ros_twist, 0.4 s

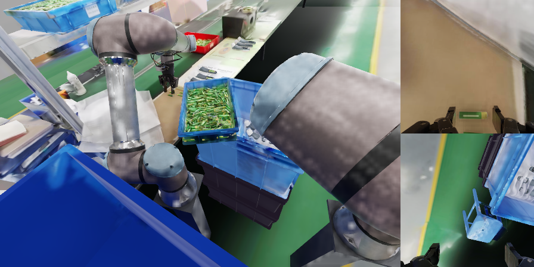R 373 -361 405, 45 2 -89, -1 100 2, 87. L 591 594 31, -32 7 -94, 22 98 0, 52. Camera -269 31 670, 62 30 -73, 29 -95 -14

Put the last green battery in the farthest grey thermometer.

right_twist: {linear: {x: 0.000, y: 0.000, z: 0.000}, angular: {x: 0.00, y: 0.00, z: 0.00}}
right_gripper: {position: 0.088}
left_twist: {linear: {x: -0.003, y: 0.000, z: -0.033}, angular: {x: 0.00, y: -0.01, z: -0.02}}
left_gripper: {position: 0.053}
